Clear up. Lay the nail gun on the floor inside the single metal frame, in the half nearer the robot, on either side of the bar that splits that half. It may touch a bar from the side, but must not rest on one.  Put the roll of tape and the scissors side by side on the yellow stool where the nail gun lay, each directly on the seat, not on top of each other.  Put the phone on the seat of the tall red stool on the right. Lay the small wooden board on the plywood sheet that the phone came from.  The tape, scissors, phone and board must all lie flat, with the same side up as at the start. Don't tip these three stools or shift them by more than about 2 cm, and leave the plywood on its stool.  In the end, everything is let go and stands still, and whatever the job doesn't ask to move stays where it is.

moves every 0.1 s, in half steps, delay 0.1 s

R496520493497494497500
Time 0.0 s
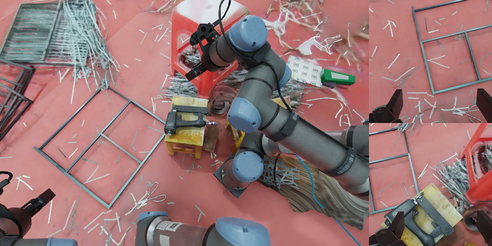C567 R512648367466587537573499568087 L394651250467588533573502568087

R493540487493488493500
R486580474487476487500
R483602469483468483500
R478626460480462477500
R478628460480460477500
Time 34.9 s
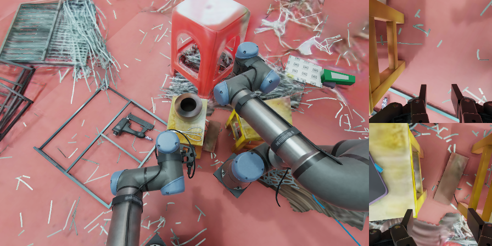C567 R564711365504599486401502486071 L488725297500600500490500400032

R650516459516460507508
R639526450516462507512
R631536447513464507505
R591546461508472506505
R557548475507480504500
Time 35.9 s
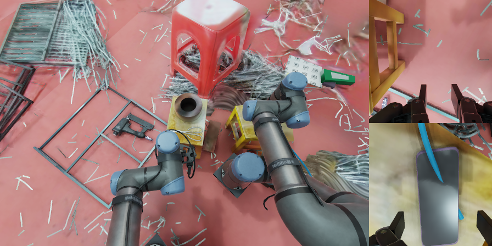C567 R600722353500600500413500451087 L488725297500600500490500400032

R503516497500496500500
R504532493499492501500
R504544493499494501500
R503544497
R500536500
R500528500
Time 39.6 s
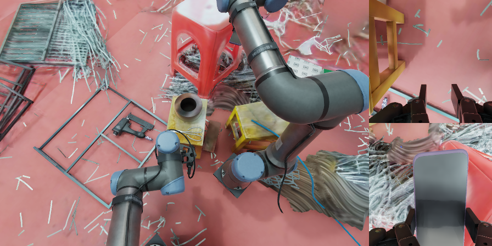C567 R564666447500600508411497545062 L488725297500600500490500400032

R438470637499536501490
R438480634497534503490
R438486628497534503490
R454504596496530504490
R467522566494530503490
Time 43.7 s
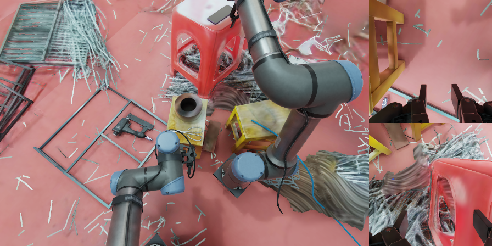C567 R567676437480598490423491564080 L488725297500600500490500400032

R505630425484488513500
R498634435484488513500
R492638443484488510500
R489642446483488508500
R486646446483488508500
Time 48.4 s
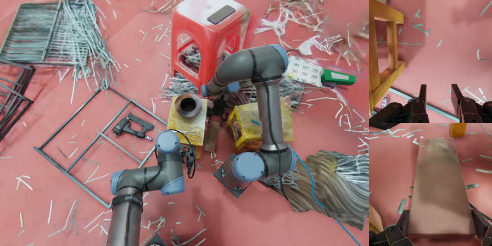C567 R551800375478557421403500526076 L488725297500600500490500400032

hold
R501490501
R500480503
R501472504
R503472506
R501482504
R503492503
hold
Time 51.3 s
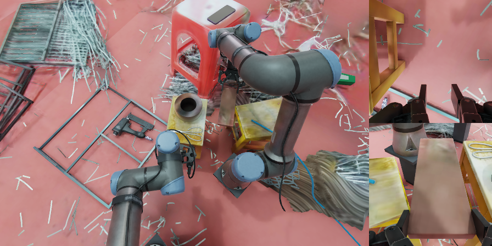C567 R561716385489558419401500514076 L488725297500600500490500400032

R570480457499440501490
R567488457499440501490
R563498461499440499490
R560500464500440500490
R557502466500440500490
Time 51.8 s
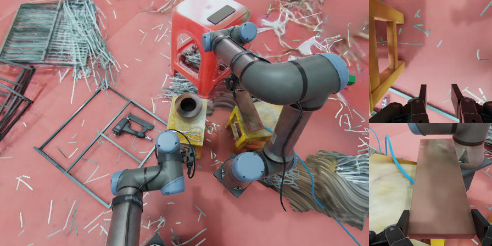C567 R577711375529557424407499464076 L488725297500600500490500400032

R555502465500440500490
R555506465499440499490
R554508466499440499490
R548514472499446499490
R543518475500450500490
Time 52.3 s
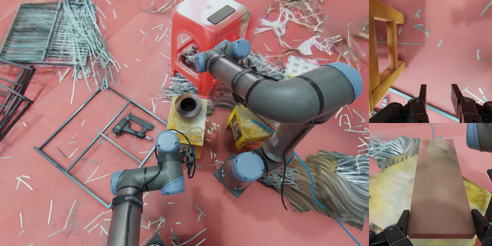C567 R590713367561557445433499426076 L488725297500600500490500400032

R528528483500464500490
R518532487500474500490
R507524496500488500490
R503510497500494500490
hold
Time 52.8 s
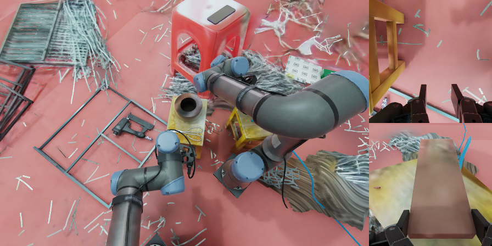C567 R594718364570557457448499414076 L488725297500600500490500400032

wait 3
R501520501
R501540501
R501552499
R501550499
R501538499
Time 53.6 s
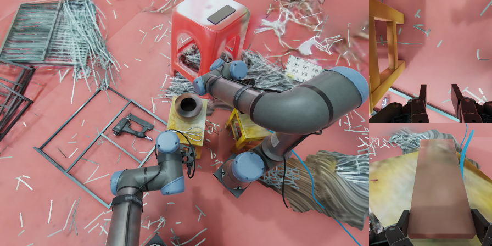C567 R594724364570557457449499414076 L488725297500600500490500400032

R500528500
R500514500
R500506500
hold
hold
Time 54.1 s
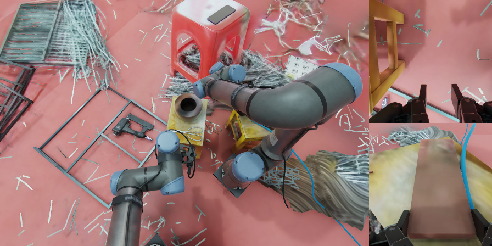C567 R594729365570557457449499414076 L488725297500600500490500400032

hold
R500500500500500500514
R500500500500500500512
R500500500500500500512
R500500500500500500507
R500484500
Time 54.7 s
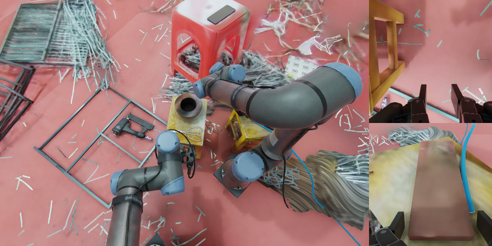C567 R594729364570557457449499414087 L488725297500600500490500400032

R500468500
R499432501
R499410501
R500388503
R499382501
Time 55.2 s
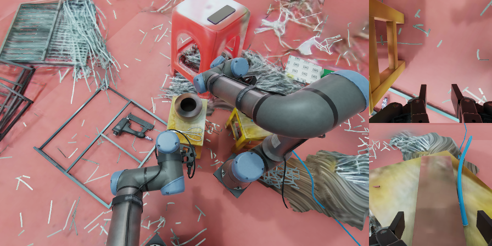C567 R594716364570556457449499414087 L488725297500600500490500400032

R499400501
R500426500
R499466501
R499484501
hold
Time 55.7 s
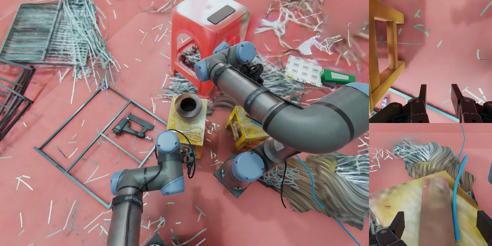C567 R594699364570557457449499414087 L488725297500600500490500400032

hold
hold
hold
hold
hold
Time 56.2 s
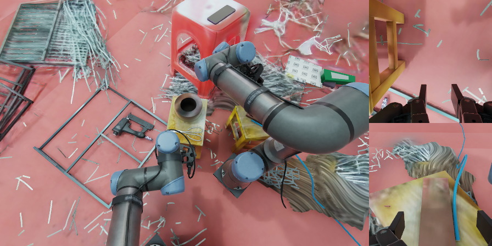C567 R594699364570557457449499414087 L488725297500600500490500400032

hold
hold
hold
hold
hold
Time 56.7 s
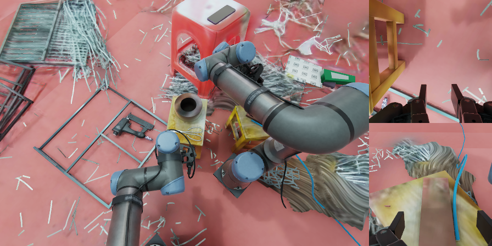C567 R594699364570557457449499414087 L488725297500600500490500400032

hold
hold
hold
hold
hold
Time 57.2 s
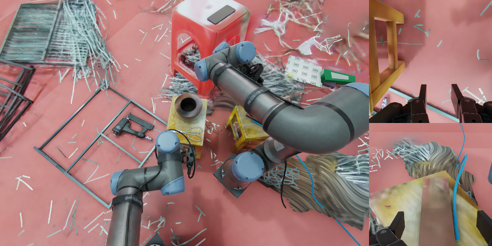C567 R594699364570557457449499414087 L488725297500600500490500400032

done
